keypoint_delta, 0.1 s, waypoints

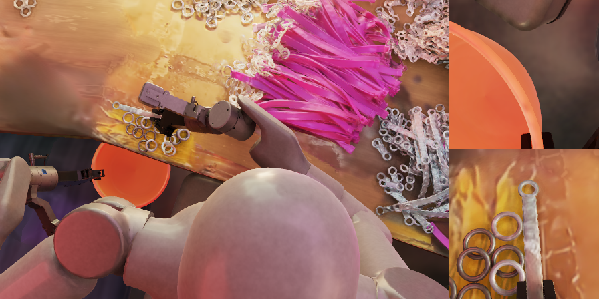R -162 1033 242, -70 68 20, 27 -1 96, 13. L -327 1103 102, 47 87 11, -85 49 -20, 8. Camera 1047, 0 99 15, 100 0 0

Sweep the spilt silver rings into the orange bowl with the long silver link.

R487501456503500517497501492 L500500501506496500493504497
